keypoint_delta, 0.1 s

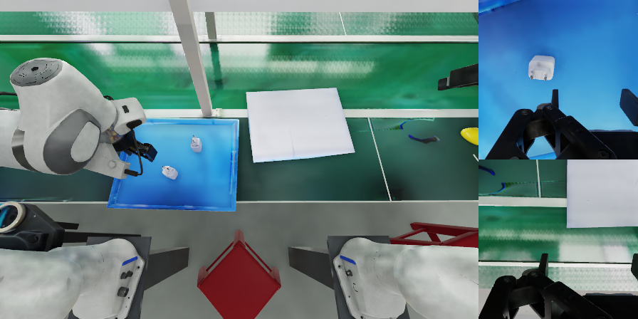R 433 314 277, -1 88 47, -100 0 -3, 88. L -297 577 236, 0 100 1, -96 0 29, 69. Camera 713, 0 93 36, 100 0 0

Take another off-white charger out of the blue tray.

L556500478506501501494500494
